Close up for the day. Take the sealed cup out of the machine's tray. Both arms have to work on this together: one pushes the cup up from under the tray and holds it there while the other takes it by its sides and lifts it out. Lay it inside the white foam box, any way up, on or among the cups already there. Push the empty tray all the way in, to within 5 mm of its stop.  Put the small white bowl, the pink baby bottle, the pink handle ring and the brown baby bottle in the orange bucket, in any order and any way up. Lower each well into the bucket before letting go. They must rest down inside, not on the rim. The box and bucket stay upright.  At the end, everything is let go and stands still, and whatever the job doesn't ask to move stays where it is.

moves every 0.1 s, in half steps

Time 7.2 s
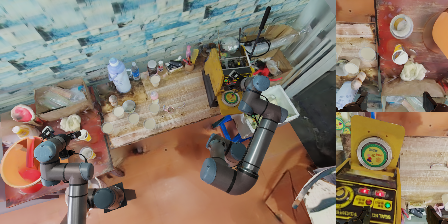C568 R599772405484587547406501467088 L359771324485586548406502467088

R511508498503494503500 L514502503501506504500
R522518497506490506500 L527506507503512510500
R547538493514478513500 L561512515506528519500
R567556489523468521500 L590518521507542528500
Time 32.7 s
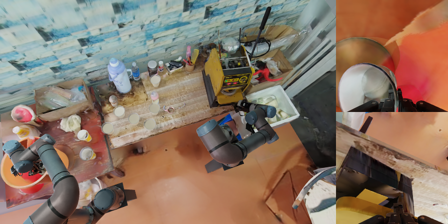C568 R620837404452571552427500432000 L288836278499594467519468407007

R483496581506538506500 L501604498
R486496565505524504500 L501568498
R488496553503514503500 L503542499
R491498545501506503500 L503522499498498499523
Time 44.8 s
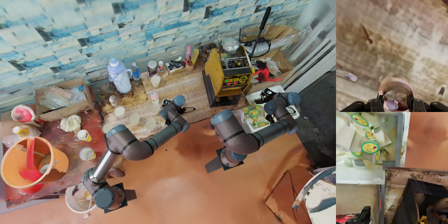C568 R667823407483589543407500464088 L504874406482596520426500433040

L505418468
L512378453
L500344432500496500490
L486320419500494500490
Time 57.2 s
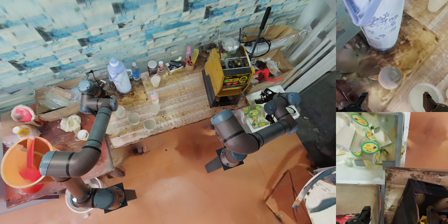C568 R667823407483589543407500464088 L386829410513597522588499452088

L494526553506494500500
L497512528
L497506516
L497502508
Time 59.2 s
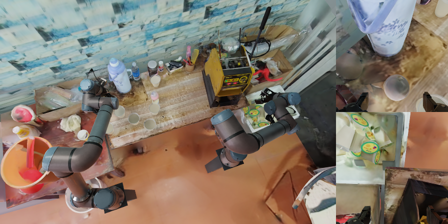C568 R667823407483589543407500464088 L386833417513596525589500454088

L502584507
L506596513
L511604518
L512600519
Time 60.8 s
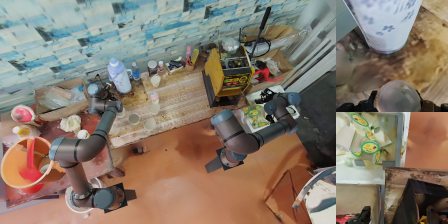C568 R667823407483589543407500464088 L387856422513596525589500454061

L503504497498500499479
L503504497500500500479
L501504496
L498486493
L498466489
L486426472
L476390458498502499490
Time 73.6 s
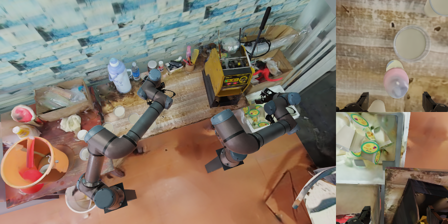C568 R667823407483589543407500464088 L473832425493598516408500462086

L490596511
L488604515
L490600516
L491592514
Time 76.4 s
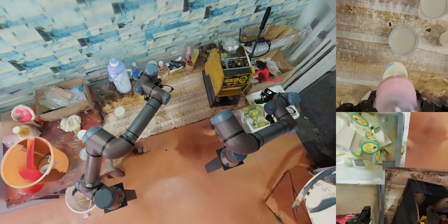C568 R667823407483589543407500464088 L466816424491599515411499453062

L349364391502424501490
L329394375502414501490
L317416367502408501490
L313428361500404500490
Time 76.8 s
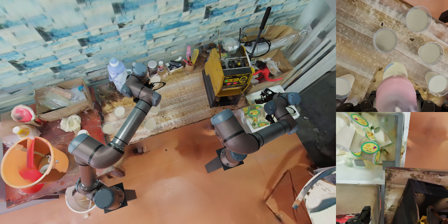C568 R667823407483589543407500464088 L447802411487598512432500427062

L310434358500404500490
L310438358500402500490
L308440357502402501490
L308440357502402501490
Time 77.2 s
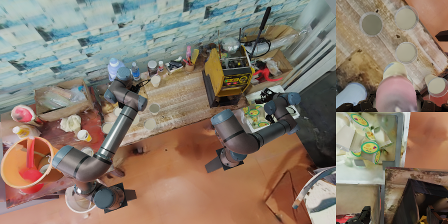C568 R667823407483589543407500464088 L425794394483598506466500406062

L309440355502402501490
L309440355500402500490
L311440354500402500490
L311442354500402500490
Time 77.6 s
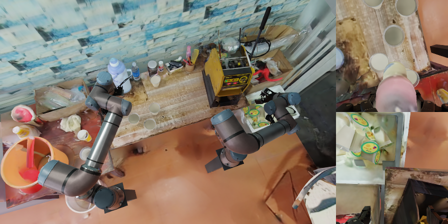C568 R667823407483589543407500464088 L402787377482598499506500400062

L313442355500402500490
L313442355500402500490
L313442355500402500490
L313440355500402500490
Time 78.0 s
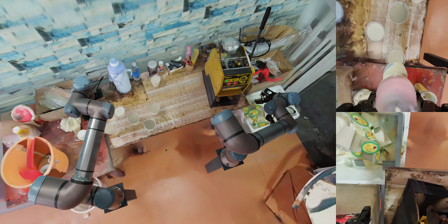C568 R667823407483589543407500464088 L379780360484598492546500411062

L313440355500402500490
L313440355500402500490
L316440354500400500490
L316442354500400500490
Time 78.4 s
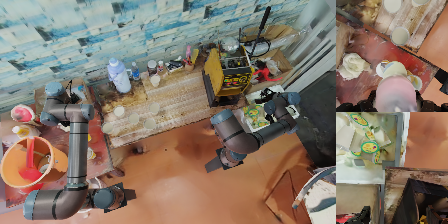C568 R667823407483589543407500464088 L356773344488598486577500436062

L318446348500400500490
L318452346500400500490
L323460339500402500490
L326468336500402500490
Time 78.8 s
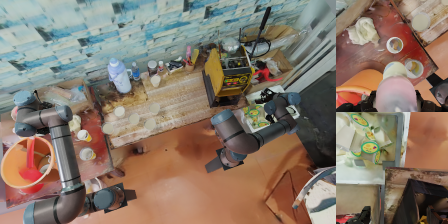C568 R667823407483589543407500464088 L334768326495598482596500473062

L330478331500402500490
L333484328500402500490
L334490324500400500490
L337494323500400500490
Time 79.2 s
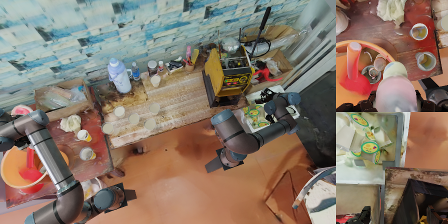C568 R667823407483589543407500464088 L313766306502598481599500514062

L346496332500406500490
L354498340500412500490
L381498368500428500490
L404498393500442500490
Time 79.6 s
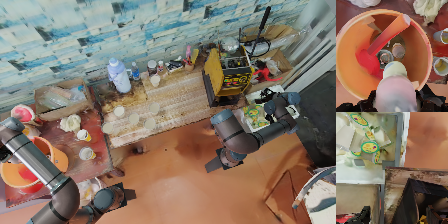C568 R667823407483589543407500464088 L296766287509598483588501548062

L436498427500460500490
L463498455500476500490
L481498476500486500490
L491498489500494500490
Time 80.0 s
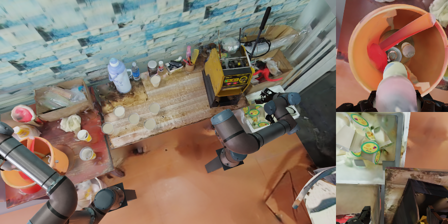C568 R667823407483589543407500464088 L290766280511598484581501559062

L496498494
L499496496
L501496498
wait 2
L501514496500496500490
L500532494
L501570492500492500490
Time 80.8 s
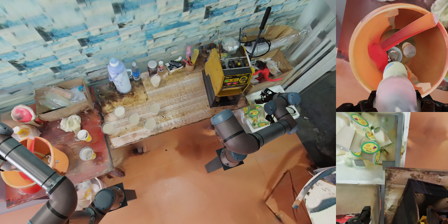C568 R667823407483589543407500464088 L289767280511598484580501560062

L499602489498488499490
L501640492498490499490
L500666494500492500490
L499684496
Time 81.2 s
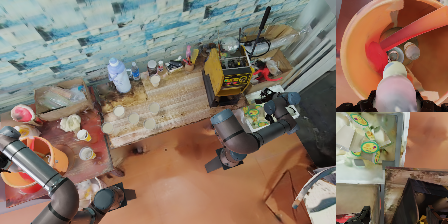C568 R667823407483589543407500464088 L289782279512598484578501563062

L499692496
L501696496
L501698498
L501696498
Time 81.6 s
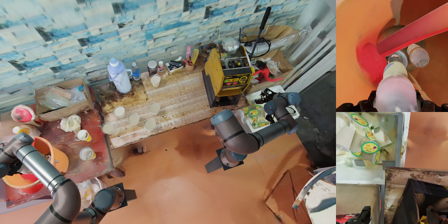C568 R667823407483589543407500464088 L289806279512598484577501563062

L501694498
L501672498
L501650498
L501614498
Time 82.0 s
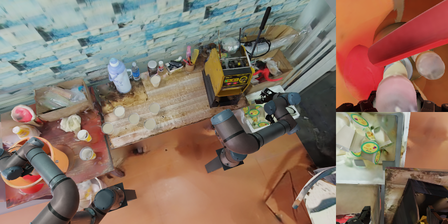C568 R667823407483589543407500464088 L289827279511598484577501563062

L501588498
L501556498
L501534498
L501518498500498500516
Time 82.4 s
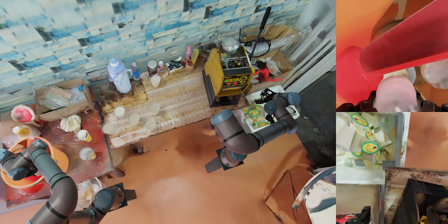C568 R667823407483589543407500464088 L289835279511598484577501563062

L501510498500500500516
L501506498500500500516
L501504498500500500516
L501502498500500500515
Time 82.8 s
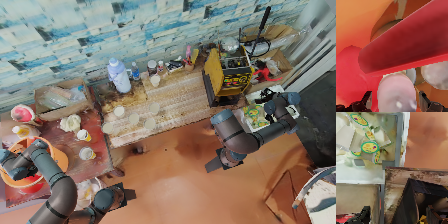C568 R667823407483589543407500464088 L289836279511598484577501563078

hold
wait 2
L500484500
L500468500
L500434500
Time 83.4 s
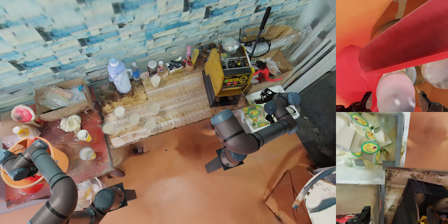C568 R667823407483589543407500464088 L289835278512598484577501563078

L499402502
L500364500
L502334501
L503310499
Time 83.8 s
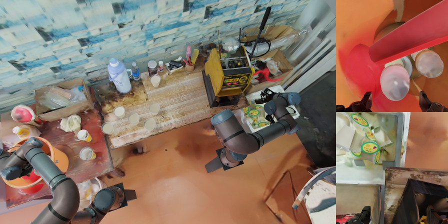C568 R667823407483589543407500464088 L289821279512598484577501563078

L504296499
L504304499
L504316499
L504350499
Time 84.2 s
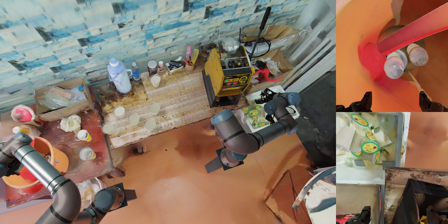C568 R667823407483589543407500464088 L289798278512598484577501563078

L504378499
L504418499
L502450501
L502474501
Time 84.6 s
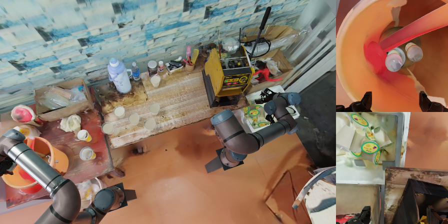C568 R667823407483589543407500464088 L289786278511598484577501563078

L501486503
L499494502
L499496502
hold
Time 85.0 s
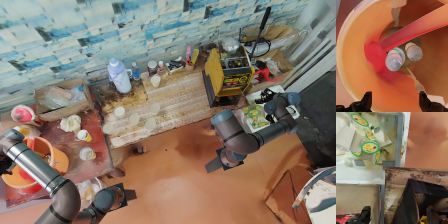C568 R667823407483589543407500464088 L289785278511598484577501563078

hold
hold
hold
hold
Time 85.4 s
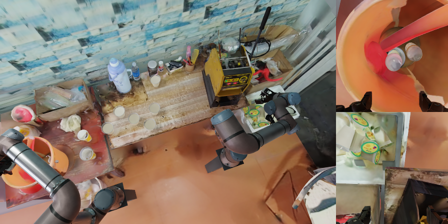C568 R667823407483589543407500464088 L289785278511598484577501563078

hold
hold
hold
hold
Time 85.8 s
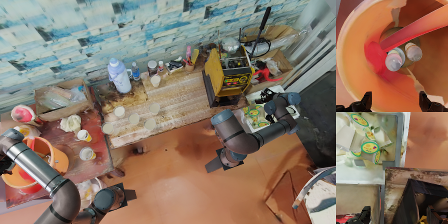C568 R667823407483589543407500464088 L289785278511598484577501563078

hold
hold
hold
hold
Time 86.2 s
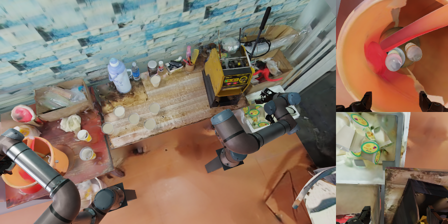C568 R667823407483589543407500464088 L289785278511598484577501563078

done
